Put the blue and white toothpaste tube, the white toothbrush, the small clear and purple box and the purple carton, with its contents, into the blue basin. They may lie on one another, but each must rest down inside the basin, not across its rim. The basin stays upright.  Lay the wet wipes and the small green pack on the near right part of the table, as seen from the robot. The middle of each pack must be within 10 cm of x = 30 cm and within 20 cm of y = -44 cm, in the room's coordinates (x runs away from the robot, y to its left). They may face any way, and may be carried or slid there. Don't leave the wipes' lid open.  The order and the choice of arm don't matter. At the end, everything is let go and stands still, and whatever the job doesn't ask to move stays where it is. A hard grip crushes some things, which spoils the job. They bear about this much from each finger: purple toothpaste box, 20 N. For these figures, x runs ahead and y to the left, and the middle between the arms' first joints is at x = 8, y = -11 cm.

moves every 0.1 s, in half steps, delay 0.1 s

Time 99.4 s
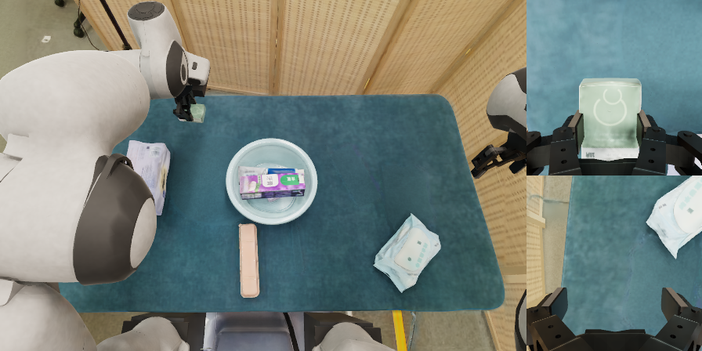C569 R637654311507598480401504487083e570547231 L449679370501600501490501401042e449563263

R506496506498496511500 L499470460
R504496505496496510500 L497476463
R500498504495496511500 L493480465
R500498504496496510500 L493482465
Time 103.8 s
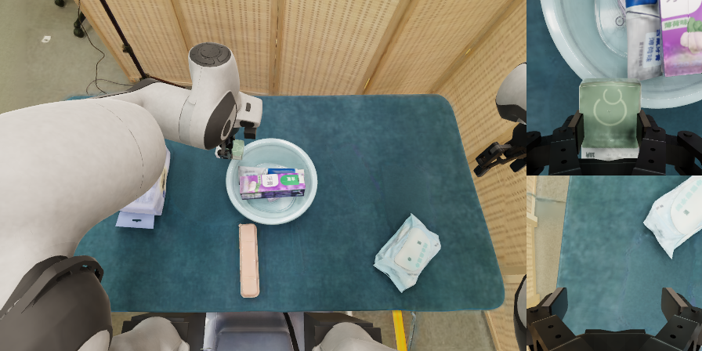C569 R638653312502598479401499486083e572548234 L481675337499600498491498400042e449550242

L551492426
L552492424
L558494418
L546494430
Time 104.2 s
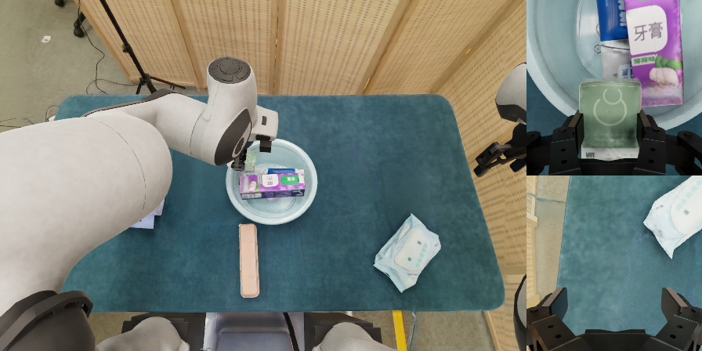C569 R638653312502598479401499486083e572548234 L489675328499600498491498400042e449549238

L547494428
L549494425
L557494420
L545494431
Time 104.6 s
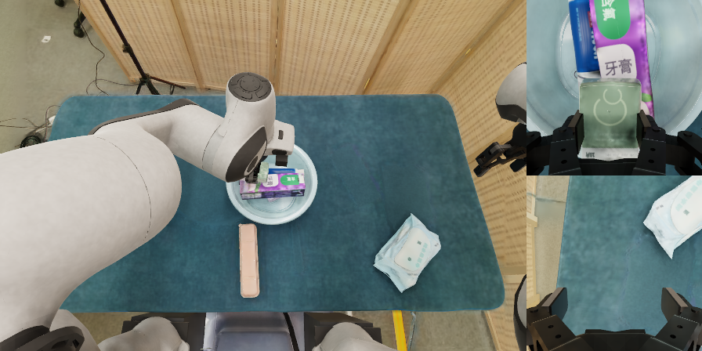C569 R638653312502598479401499486083e572548234 L498675320499600498491498400042e449548235

L547494428
L548494426
L554494421
L544494433
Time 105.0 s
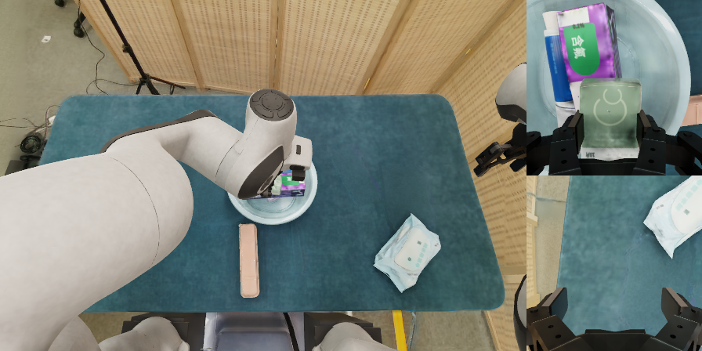C569 R638653312502598479401499486083e572548234 L507675311499600498491498400042e449547233

L545494431
L546494430
L552494424
L540496435
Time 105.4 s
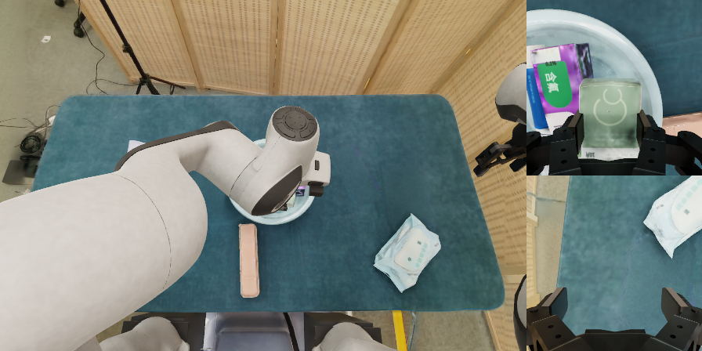C569 R638653312502598479401499486083e572548234 L515675303499600498491498400042e450547230

L544496433
L545496431
L552496424
L541496438
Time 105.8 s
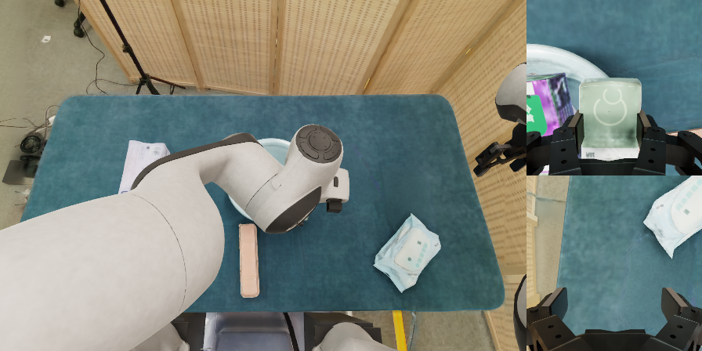C569 R638653312502598479401499486083e572548234 L524675294499600498491498400042e451547229

L544498438
L546502437
L555506431
L544506445
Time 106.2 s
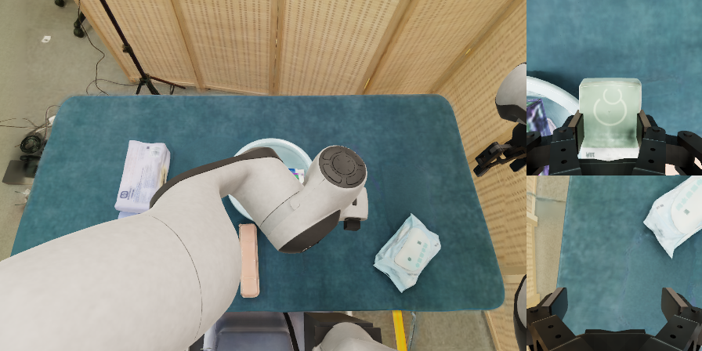C569 R638653312502598479401499486083e572548234 L531674285500600498491498400042e453547227

L540530452
L537554459
L538574462
L528562470
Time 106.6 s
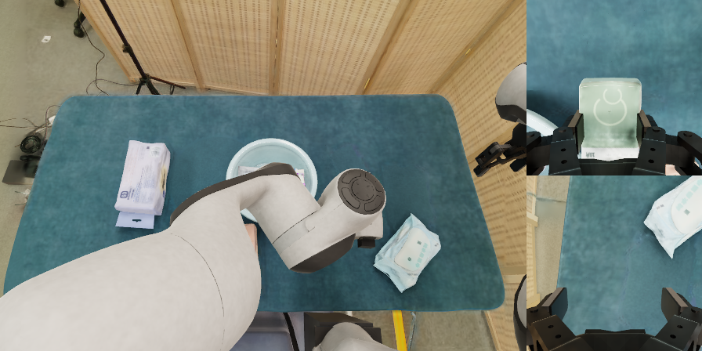C569 R638653312502598479401499486083e572548234 L538678278500600499491499400042e456547227

L520572479
L512574491
L509576496
L507564497
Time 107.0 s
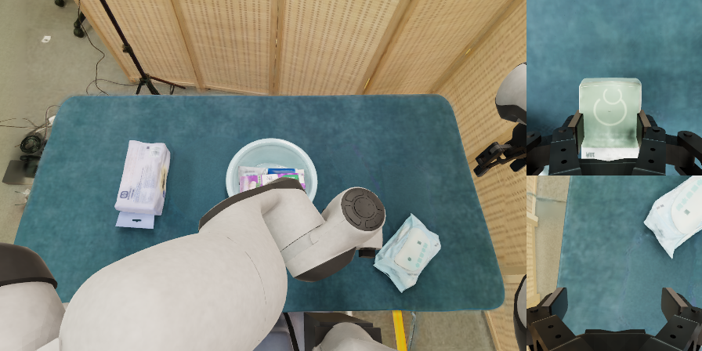C569 R638653312502598479401499486083e572548234 L540688275500600499491499400042e462551230

L505556496
L507546497
L508540495
L508534495
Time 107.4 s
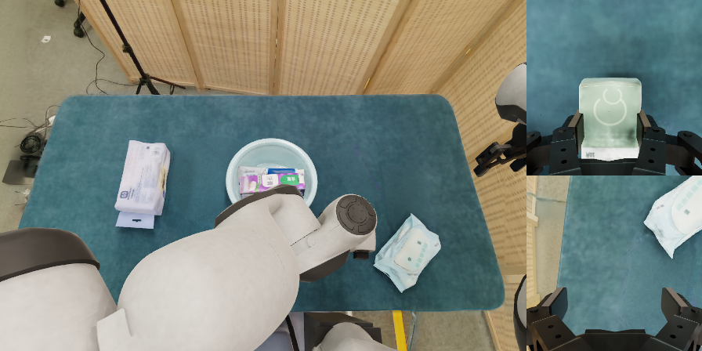C569 R638653312502598479401499486083e572548234 L540697275499600499491499400042e468554233

L508530495
L507522497
L507520497
L507518497
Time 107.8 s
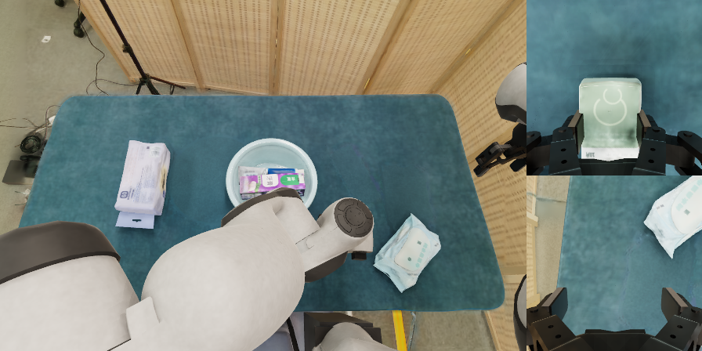C569 R638653312502598479401499486083e572548234 L540701275499600499491499400042e471556234

L505520496
L505522496
L505516496
L505512496
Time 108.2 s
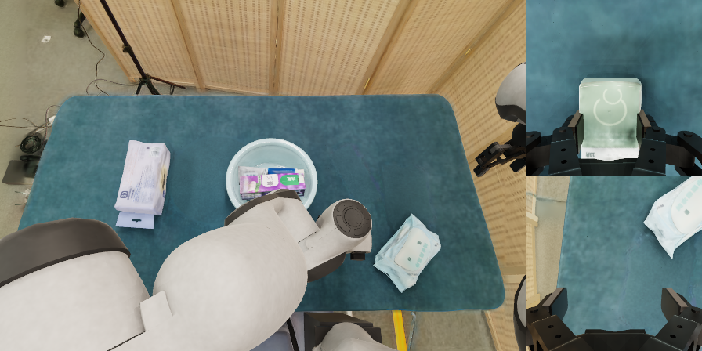C569 R638653312502598479401499486083e572548234 L540703275499600499491499400042e472557235

L505506496
L505502496
L505502496501500498526
L505502496501500498526
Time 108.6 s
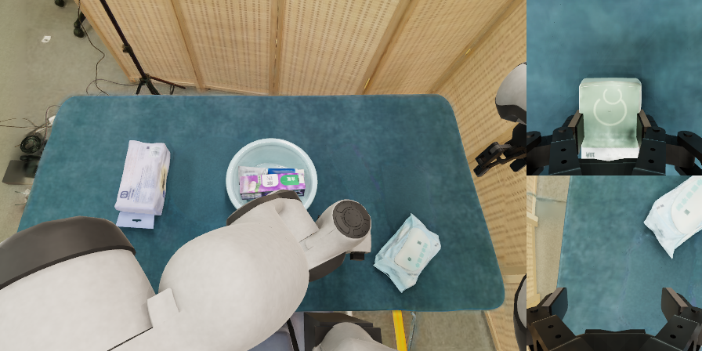C569 R638653312502598479401499486083e572548234 L540704275499600499491499400042e473557235

L503502495501500498526
L500502496501500498518
L498502499501500498510
L496500500
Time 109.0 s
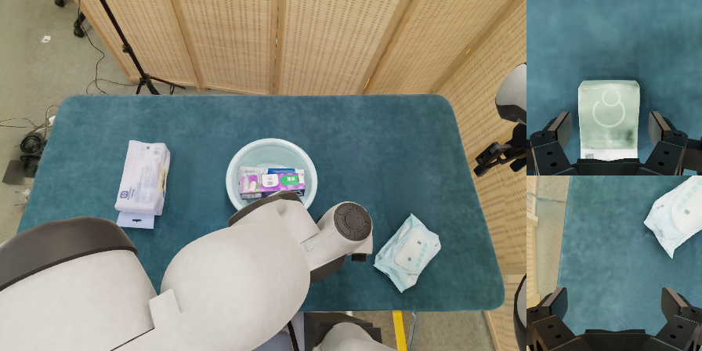C569 R638653312502598479401499486083e572548234 L542704274500600500491500400067e473557235

L493500500
L494500499
L496498500
L497498498
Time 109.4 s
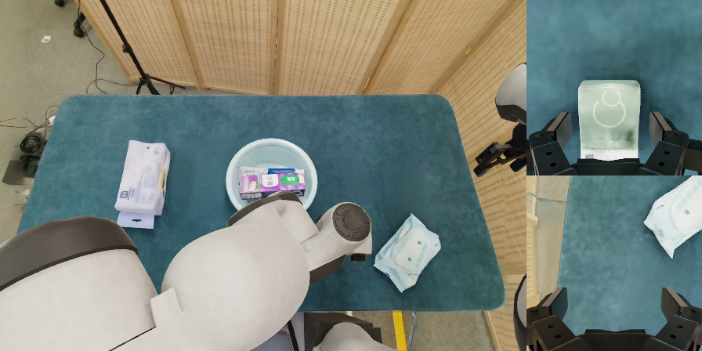C569 R638653312502598479401499486083e572548234 L541704275500600500491500400068e473558235

hold
hold
hold
L500496500
L500496500
L499496502
L500496500
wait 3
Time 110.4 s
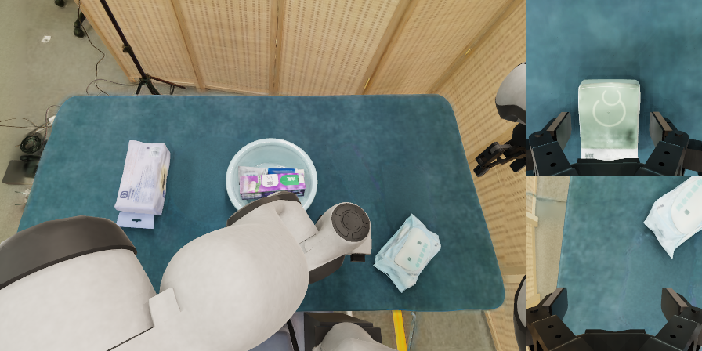C569 R638653312502598479401499486083e572548234 L541704274501600500491500400068e472557235

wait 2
L498480499
L498462499
L498422499
L497392498
L487366502499500502517
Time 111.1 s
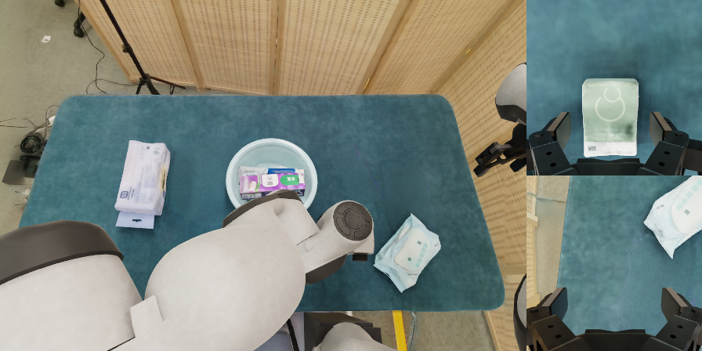C569 R638653312502598479401499486083e572548234 L542699275501600500491500400068e469555233

L476352504499500502517
L451356510499500502514
L429366515499502502505
L410380519
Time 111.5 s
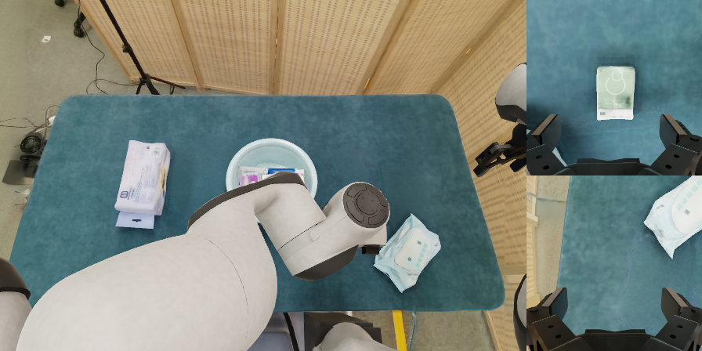C569 R638653312502598479401499486083e572548234 L540678277501600501492501400085e456548227

L398390524
L404404522
L411414518497506501500
L441444508497506501500
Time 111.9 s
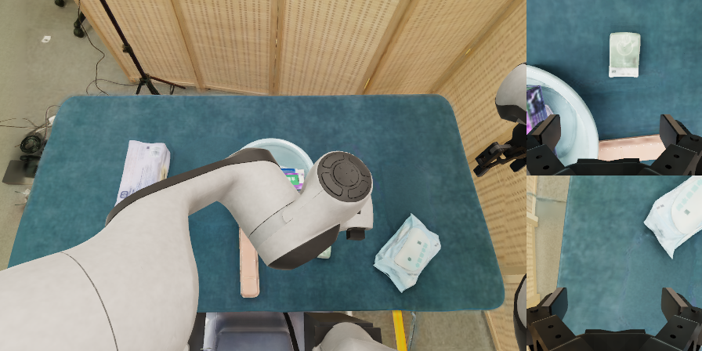C569 R638653312502598479401499486083e572548234 L527662281501600501493501400085e442544219

L466470498497506501500
L486492492496506502500
L496504491496508502500
L500506493496508502500
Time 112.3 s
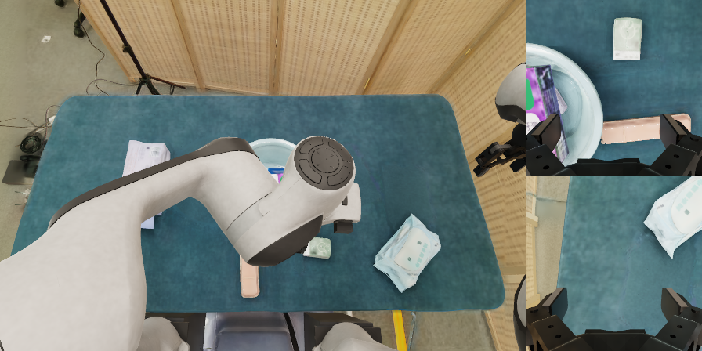C569 R638653312502598479401499486083e572548234 L521656282501600502494502400085e435543215

L501504494496508502500
L502502497496506502500
L504502498
L506500499
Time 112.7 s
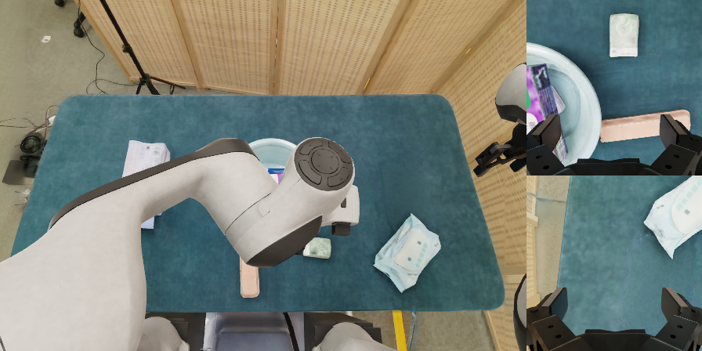C569 R638653312502598479401499486083e572548234 L520656282500600501491501400085e435543215

L507500500
L506498501
L505498503
L505498503
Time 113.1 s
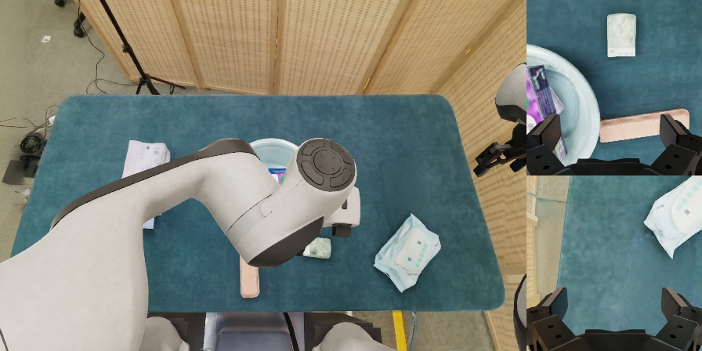C569 R638653312502598479401499486083e572548234 L520657281499600500490500401085e435543215

L503500502
hold
hold
hold
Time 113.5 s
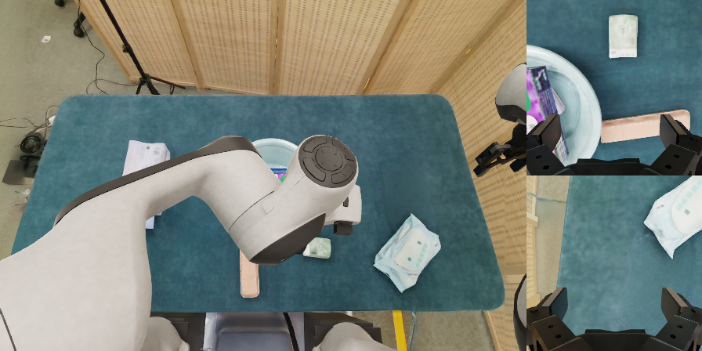C569 R638653312502598479401499486083e572548234 L521657282499600500490500400085e435543216

hold
hold
hold
hold
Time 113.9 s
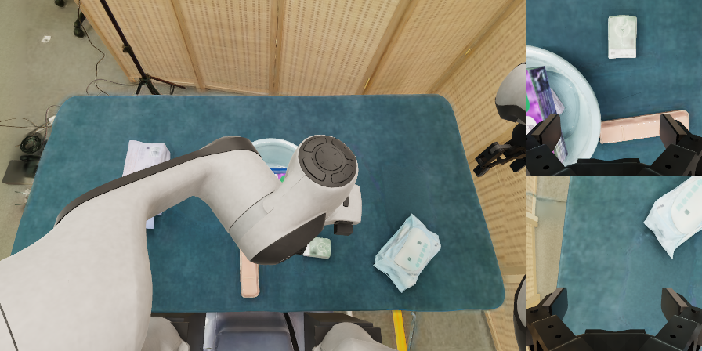C569 R638653312502598479401499486083e572548234 L521657282500600500490500400085e436543216

hold
hold
hold
hold
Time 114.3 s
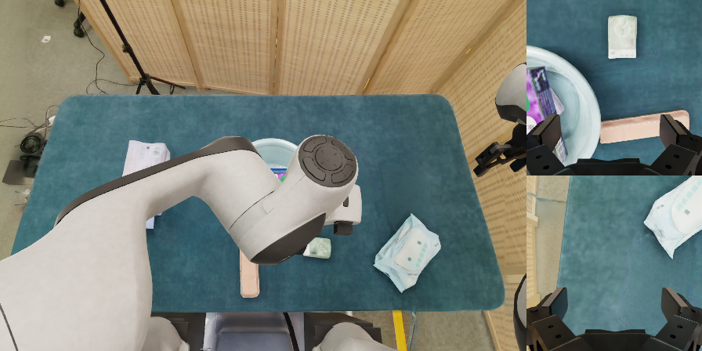C569 R638653312502598479401499486083e572548234 L521657282500600500490500400085e436543216

hold
hold
hold
hold
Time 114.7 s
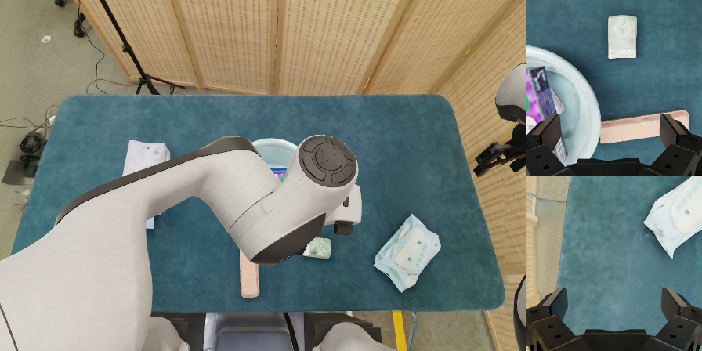C569 R638653312502598479401499486083e572548234 L521657282500600500490500400085e436543216

done
